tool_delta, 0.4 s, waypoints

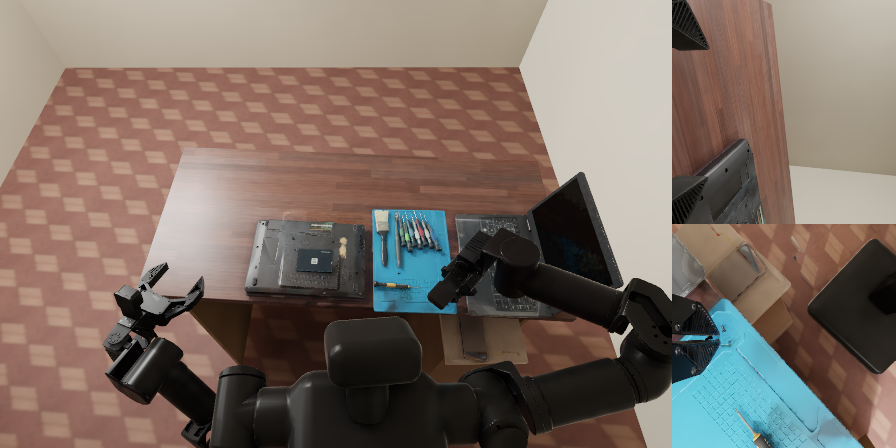R 297 1060 418, -1 100 0, -71 0 70, 4. L -398 976 465, 35 25 90, 93 1 -37, 103. Camera 1098, -1 85 52, 100 1 0

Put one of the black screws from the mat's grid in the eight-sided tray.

R498496513500499501496
